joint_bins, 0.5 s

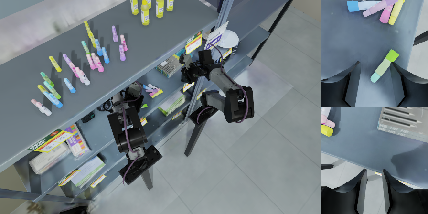R joints -26 44 20 -26 -35 -35, 217 -245 74, 73 29 -62, 37 -93 1, 26. L joints -17 84 33 1 41 39, 269 45 47, 26 -78 -57, -95 -31 -1, 50. Camera -228 296 967, 37 -31 -87, -64 -77 0

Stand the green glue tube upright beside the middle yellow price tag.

128 128 128 128 128 128 75 126 139 113 158 127 124 166
